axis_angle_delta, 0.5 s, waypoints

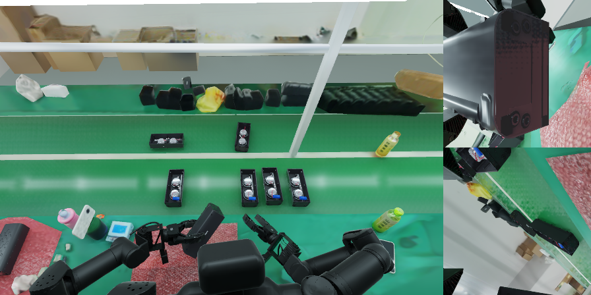R 403 -125 182, 82 55 -15, -27 60 75, 108. L 331 78 217, 17 -97 -16, 80 23 -55, 89. Camera -59 16 1244, 63 -4 -77, -7 -100 -1

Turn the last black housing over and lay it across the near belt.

right position: -3.0 5.4 0.8; rotation: 0.87 -0.42 0.26 9.6; gripper: 10.8
left position: 0.8 0.0 1.3; rotation: -0.80 0.57 0.19 9.9; gripper: 4.8
